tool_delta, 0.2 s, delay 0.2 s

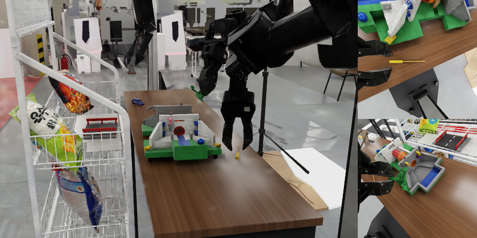R 89 290 1292, -25 85 -45, 65 50 57, 8. L 164 382 1007, 6 95 32, 98 0 -19, 27. Camera 438, 0 29 96, 100 0 0

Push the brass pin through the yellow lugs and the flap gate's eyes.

R507490503502505466492 L500500500500500500501
